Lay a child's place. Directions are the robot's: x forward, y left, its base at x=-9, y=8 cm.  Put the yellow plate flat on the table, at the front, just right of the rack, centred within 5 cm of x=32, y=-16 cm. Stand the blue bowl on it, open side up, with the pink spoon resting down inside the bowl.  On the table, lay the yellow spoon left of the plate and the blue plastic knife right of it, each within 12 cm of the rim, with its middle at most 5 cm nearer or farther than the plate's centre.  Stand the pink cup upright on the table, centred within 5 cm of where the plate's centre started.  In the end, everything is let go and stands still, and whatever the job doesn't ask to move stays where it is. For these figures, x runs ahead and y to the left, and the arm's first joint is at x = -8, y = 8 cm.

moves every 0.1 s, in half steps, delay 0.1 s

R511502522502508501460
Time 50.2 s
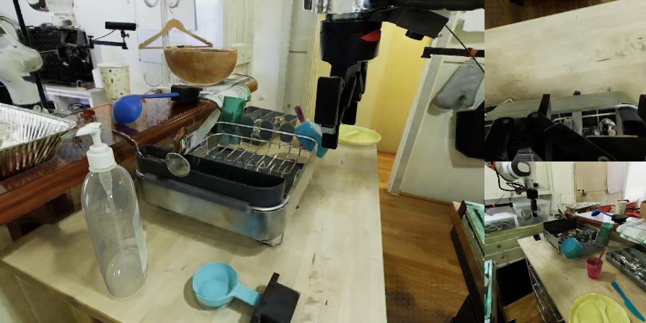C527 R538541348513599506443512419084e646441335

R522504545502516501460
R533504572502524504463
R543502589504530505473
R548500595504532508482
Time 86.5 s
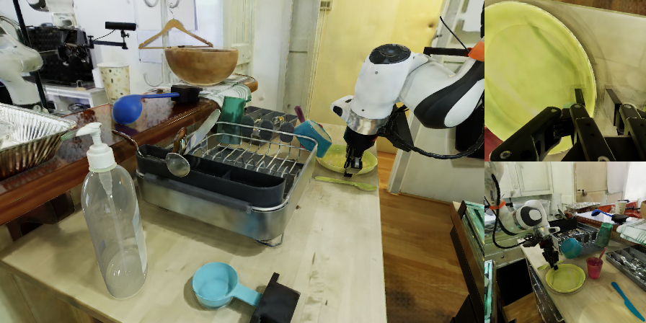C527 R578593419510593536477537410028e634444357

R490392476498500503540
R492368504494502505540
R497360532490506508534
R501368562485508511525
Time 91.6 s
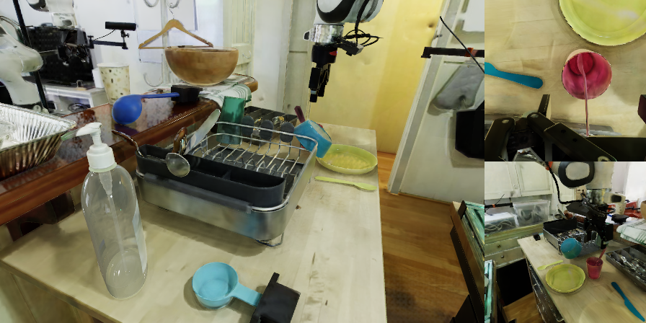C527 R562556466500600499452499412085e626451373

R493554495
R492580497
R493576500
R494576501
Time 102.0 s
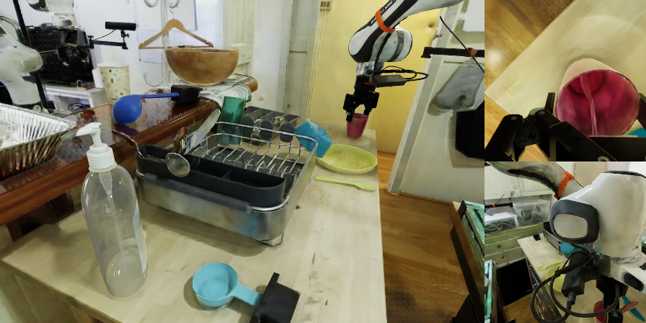C527 R613582498500600501408500461078e630462392

R501464496
R499426494
R500390490
R483370469490508500500
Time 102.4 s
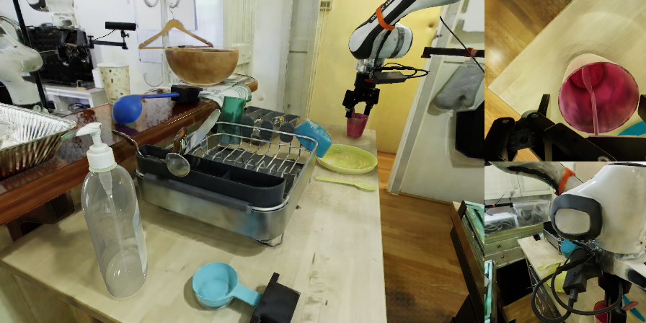C527 R613578499499600501408500461085e631461391

R468364448484516501500
R452402430479526502500
R440440422474532502500
R448474432477528501500
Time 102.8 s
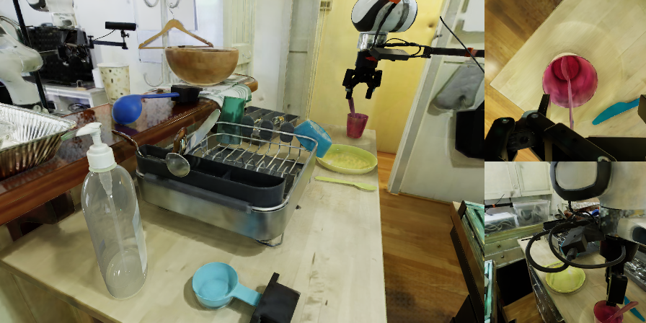C527 R608561494497600494406495467085e632457386

R445492432474530502500
R442494430473534501500
R449494440477530501500
R442492440477530498500
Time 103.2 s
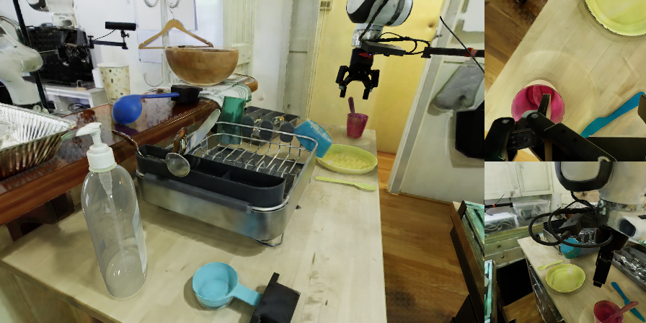C527 R598559483493598481402489484085e630457385

R437492437472532498500
R444494444475530497500
R442494443473530496500
R440496439472532495500
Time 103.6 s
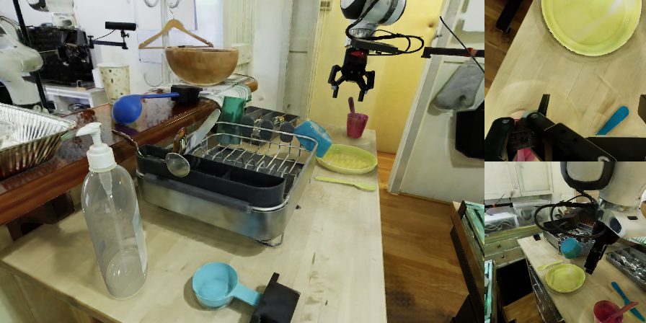C527 R590558476489595472401488497085e629457384

R447496446475528494500
R442496443473530493500
R439496438470532491500
R451496448474528492500
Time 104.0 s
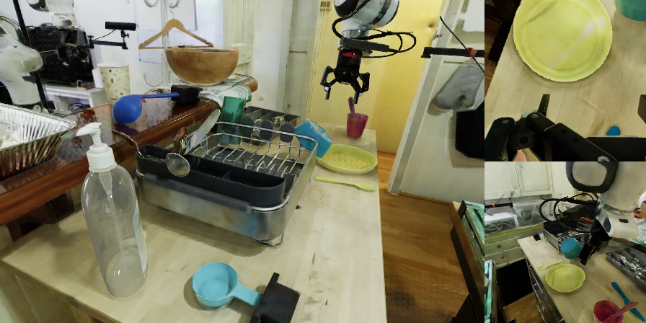C527 R582558467485591461401489512085e627458385

R454498454471528489500
R458500456468532487500
R458504459461536485500
R459508461460536484500
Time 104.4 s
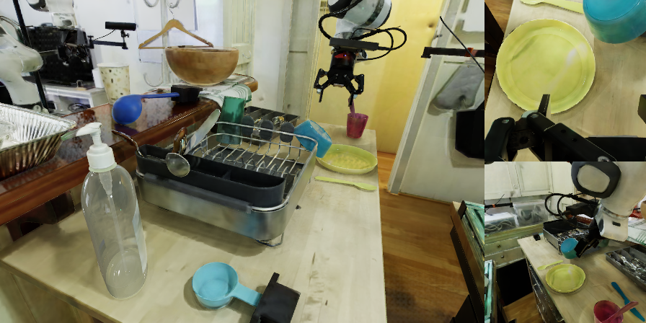C527 R575558460481585451404495527085e625460387

R463512469457536482500
R468514473455534481500
R472514478456534479500
R475514483454534478500
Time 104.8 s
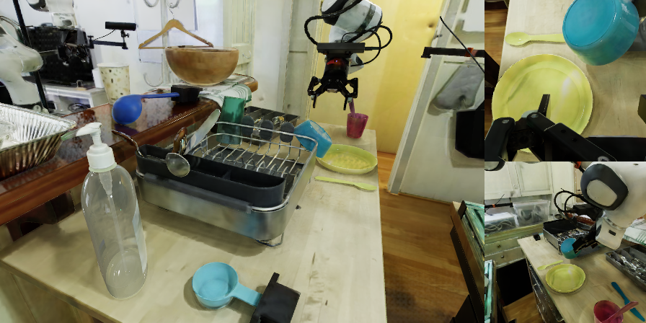C527 R569560454477575438410508542085e622466392

R477512484456532476500
R477510484454530475500
R478510487454528475500
R479512488452526474500
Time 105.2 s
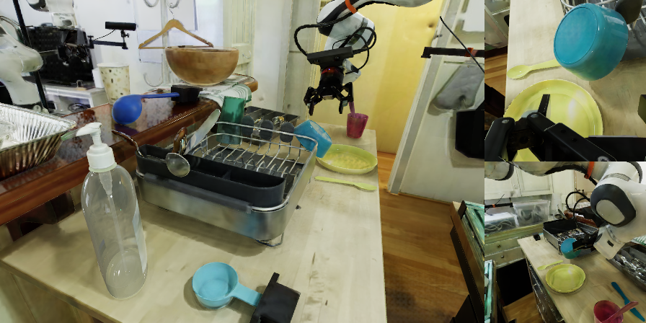C527 R565563451473562426418526552085e620474399

R480512491452524471500
R481514492452522471500
R483514493452520471500
R485512494453518470500
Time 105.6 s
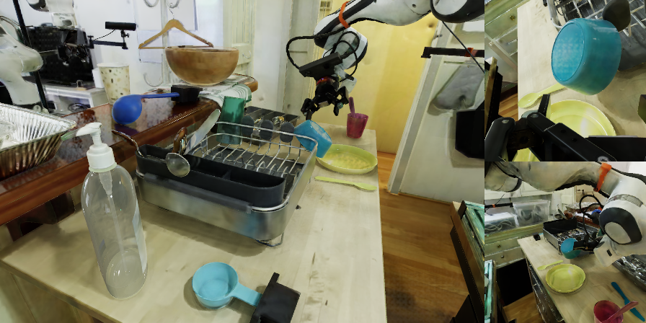C527 R562566448470545416430549552085e619485406

R490506500466514476500
R492504501469512478500
R492502501469510478500
R491498499469508478500
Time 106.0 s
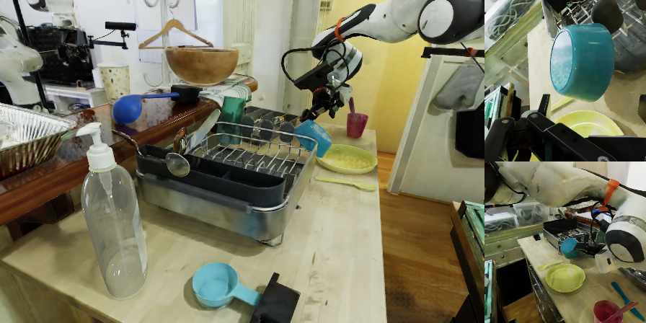C527 R560568447468535412438562547085e619493410

R491502499469508478500
R493504500469508478500
R494502501474506482500
R496500502480504483500
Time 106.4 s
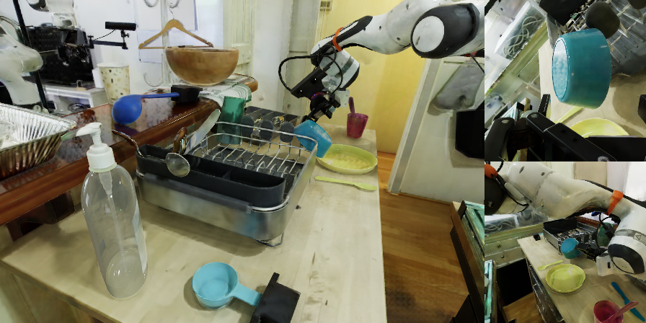C527 R558569446467525409445573540085e620500413

R499496504486502488500
R499492504490502490500
R499488504493502493500
R502488504495502494500
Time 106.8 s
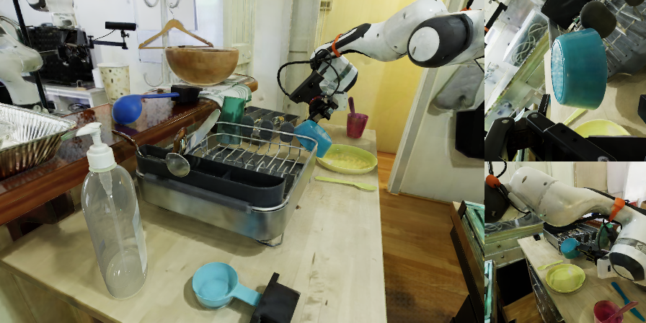C527 R558571446467521408447577536085e620505414

R502488504495500494500
R503488502495500494500
R502490501495500494500
R502490501496502492500
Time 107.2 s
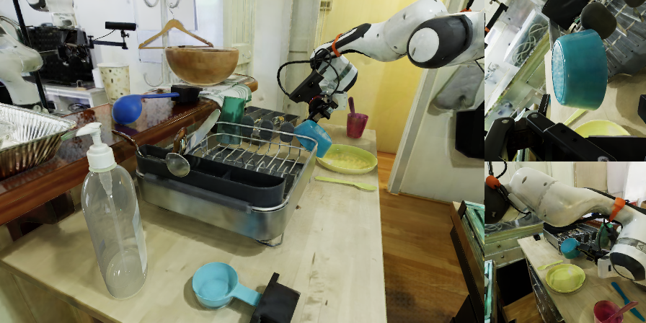C527 R558570446467521408447577536085e620505414

R502492501496502492500
R503492502496502492500
R503492502495502494500
R503492502495502494500
R502490501495502494500
R502490501495502494500
R502490501495502494500
R502490501495502494500
R502490501495502494500
R502492501496500495500
R502494501
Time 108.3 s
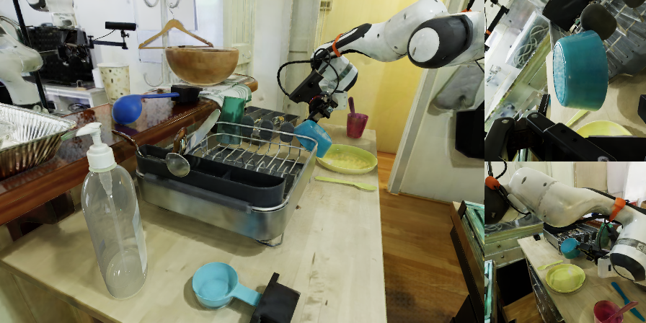C527 R558570446467520408449578535085e621505415

hold
hold
hold
hold
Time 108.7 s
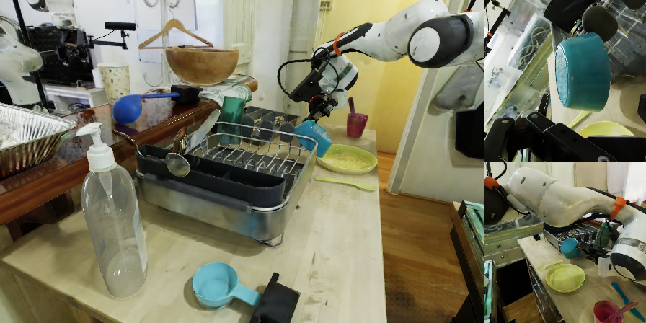C527 R558569446467520408450579535085e621506415

hold
hold
hold
hold
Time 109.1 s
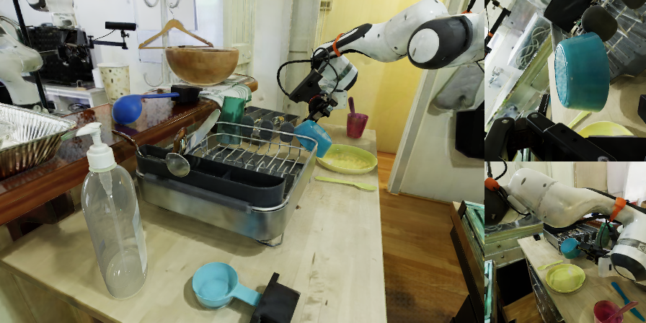C527 R558569446467520408450579535085e621506415

hold
R498502489
R496504478502498501500
R489506463502496501500
R486506454
R485506448
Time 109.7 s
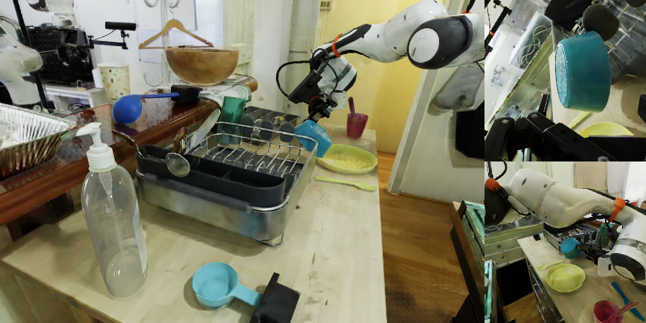C527 R557570445469519407449580533085e620506415

R487504456505498503500
R490500462505500503500
R492500465505502503500
R496500468506504502500
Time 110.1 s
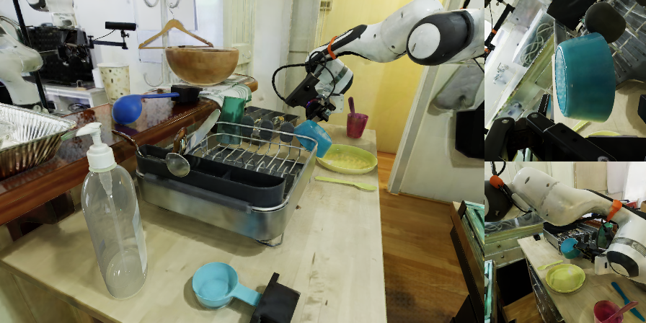C527 R555571440471518406448580531085e618504413

R495502469506504502500
R496500468506502502500
R494502467506502502500
R495502469506502502500
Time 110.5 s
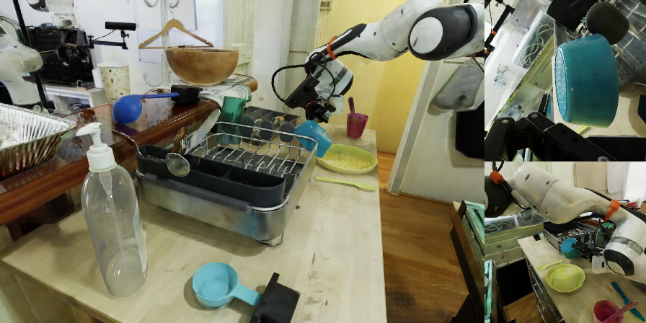C527 R555571437471517406448580531085e618501412

R497500476506502502500
R499500480508502503500
R500500486508502503500
R502500487508504503500
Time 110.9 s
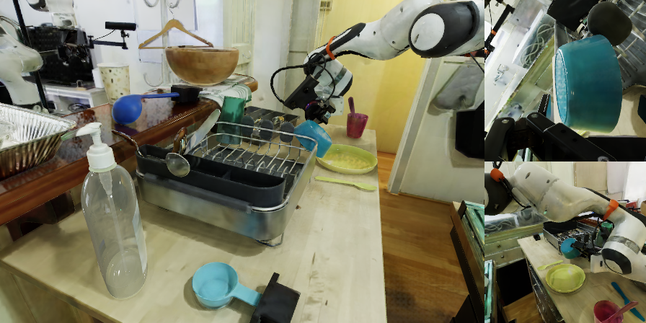C527 R554571436471517406448580531085e617500412

R500500486506504502500
R500500486506502502500
R502500487506502502500
R501500488506502502500
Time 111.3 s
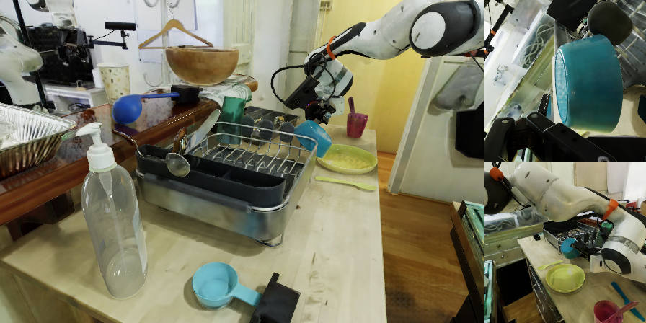C527 R554571435471518406448580531085e617499411

R501500488506502502500
R501500488506502502500
R501500488506502502500
R501500488506502502500
R502498487
R503500485
R505504486
